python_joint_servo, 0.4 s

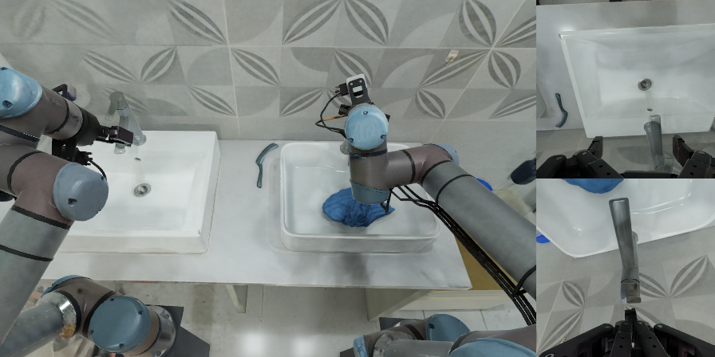R joints 106 -97 116 -158 -116 21, 539 -204 385, 78 -23 -58, 29 96 0, 0. L joints 72 -126 112 -102 -80 -15, 375 439 409, 47 2 -88, 0 100 3, 87. Camera -95 28 970, 56 3 -83, 5 -100 0
right.servo_j([1.850, -1.695, 2.017, -2.756, -2.022, 0.371])
right.gripper.move(0.000)
left.servo_j([1.257, -2.199, 1.961, -1.783, -1.402, -0.257])
left.gripper.move(0.087)

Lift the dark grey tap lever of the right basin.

right.servo_j([1.846, -1.678, 2.041, -2.800, -2.020, 0.368])
